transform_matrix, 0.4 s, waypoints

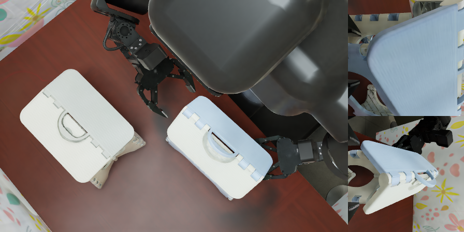R 114 -48 189, -3 88 -46, 100 3 0, 80. L 68 162 102, 76 -54 -36, -58 -82 1, 62. Camera 260 99 1173, -12 -13 -98, -75 66 0
right matrix: -0.017 0.999 -0.029 0.114 0.464 0.033 0.885 -0.048 0.885 0.001 -0.465 0.189; gripper: 0.080
left matrix: 0.299 -0.579 0.758 0.068 -0.203 -0.815 -0.543 0.162 0.933 0.008 -0.361 0.102; gripper: 0.062

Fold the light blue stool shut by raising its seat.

right matrix: -0.033 0.998 -0.053 0.111 0.509 0.062 0.858 -0.033 0.860 0.002 -0.510 0.215; gripper: 0.107
left matrix: 0.246 -0.209 0.946 0.069 -0.085 -0.977 -0.194 0.167 0.966 -0.032 -0.258 0.104
